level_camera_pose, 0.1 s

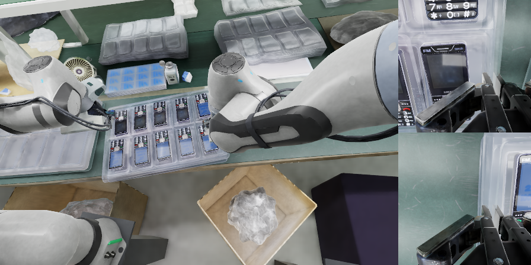R 24 644 347, -3 100 6, -99 -2 -16, 10. L -422 653 397, 0 100 6, -99 1 -15, 10. Camera 705, -8 88 47, 100 9 0
R506661337497600506401498484010 L395663349500600506401501485010

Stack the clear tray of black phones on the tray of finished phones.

R504664339499600509401500485000 L393664352499600508401500485000
